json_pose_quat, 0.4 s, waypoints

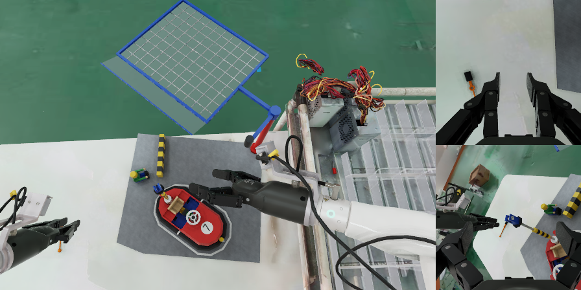R 579 43 331, 28 88 -38, 50 -47 -73, 98. L 486 413 121, 33 -9 -94, -14 -99 4, 34. Camera 447 23 918, 34 -3 -94, 3 -100 4
{"right": {"position": [0.579, 0.043, 0.331], "rotation": [0.492, -0.817, -0.148, -0.263], "gripper": 0.098}, "left": {"position": [0.486, 0.413, 0.121], "rotation": [0.032, 0.982, -0.064, 0.172], "gripper": 0.034}}

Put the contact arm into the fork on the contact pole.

{"left": {"position": [0.471, 0.494, 0.049], "rotation": [0.008, 0.981, 0.070, 0.183]}}
